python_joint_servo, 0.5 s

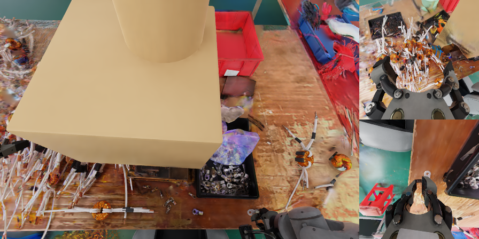R joints -26 -6 -29 -129 -78 -24 37, 121 -277 55, -2 15 -99, 98 21 2, 12. L joints 103 -54 -145 -120 11 -32 -80, 351 447 393, 75 -31 -59, -37 -93 2, 121. Camera 197 24 802, 42 -1 -91, 0 -100 1
right.servo_j([-0.448, -0.104, -0.514, -2.252, -1.366, -0.412, 0.650])
right.gripper.move(0.012)
left.servo_j([1.790, -0.945, -2.528, -2.099, 0.195, -0.550, -1.398])
left.gripper.move(0.121)

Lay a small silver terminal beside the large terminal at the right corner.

right.servo_j([-0.475, -0.077, -0.539, -2.168, -1.419, -0.384, 0.557])
right.gripper.move(0.000)
